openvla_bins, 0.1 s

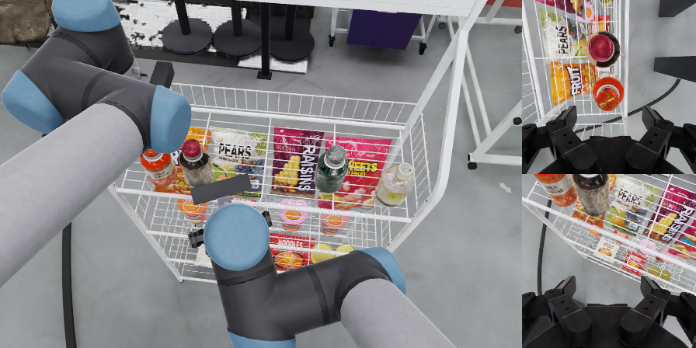R -59 101 730, -11 11 99, 96 -26 13, 85. L -229 -79 758, 0 48 88, -14 87 -47, 85. Camera 1071, -1 -47 -88

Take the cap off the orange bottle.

128 128 128 128 128 128 255 128 130 132 128 128 128 255
